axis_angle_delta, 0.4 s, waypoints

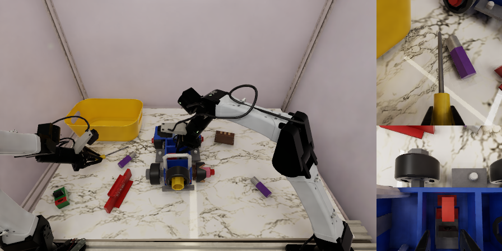R 314 31 127, -6 51 -86, 100 8 -2, 30. L 323 358 57, 44 -63 -64, -78 -62 8, 18. Camera -161 -1 647, 76 0 -65, 0 -100 1

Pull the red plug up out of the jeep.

right position: 0.3 0.4 -0.4; rotation: -0.18 -0.64 -0.74 2.0; gripper: 3.0
left position: 1.2 1.8 -2.0; rotation: 0.22 -0.53 0.82 8.6; gripper: 0.0
